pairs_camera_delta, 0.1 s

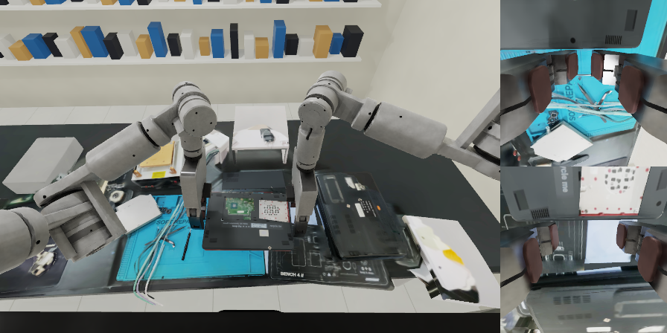R 159 179 817, 7 64 77, 5 -77 64, 97. L -170 190 806, -7 77 64, -3 64 -77, 29. Base. Camera 786, 0 -64 -77

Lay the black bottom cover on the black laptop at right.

R: position x=+0 y=-8 z=-11 rotation rx=-0.1 ry=+0.0 rz=+0.0 grip=-1 | L: position x=+0 y=-9 z=-11 grip=+1
